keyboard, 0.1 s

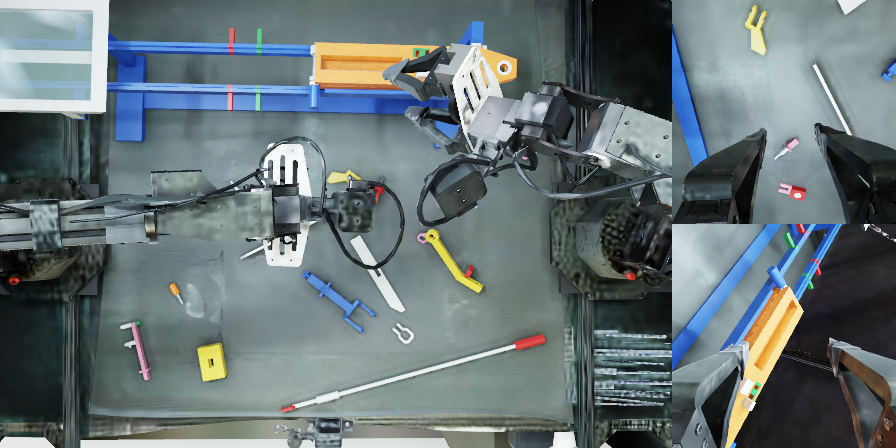R 77 559 156, -73 61 31, -45 -77 45, 60. L -62 707 46, 10 99 11, -2 12 -99, 38. Camera 839, 0 100 2, 100 0 0

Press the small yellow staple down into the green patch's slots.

L> d9 f4 w2 k1 e4 j1
